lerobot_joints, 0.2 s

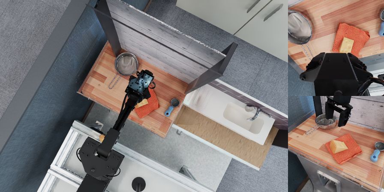R joints 2 13 11 6 74 18, 306 28 105, -22 10 -97, -32 -95 -3, 51. Camera 236 -42 902, 8 5 -100, 49 -87 0
{"j1.pos": 1.7, "j2.pos": 13.4, "j3.pos": 10.9, "j4.pos": 6.3, "j5.pos": 73.8, "j6.pos": 17.9, "grip.pos": 100}

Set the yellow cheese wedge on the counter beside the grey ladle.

{"j1.pos": -3.7, "j2.pos": 16.8, "j3.pos": 10.3, "j4.pos": 9.4, "j5.pos": 77.2, "j6.pos": 18.4, "grip.pos": 100}
